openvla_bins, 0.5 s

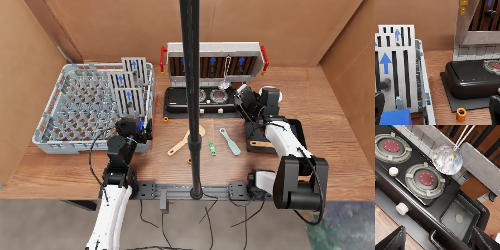R 229 -104 871, -30 -41 86, 75 -66 -6, 52. L -194 -22 815, 20 -80 57, 98 15 -12, 88. Camera 880, -1 -52 -86

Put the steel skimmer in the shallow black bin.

104 94 123 171 114 181 152 128 128 128 128 128 128 255
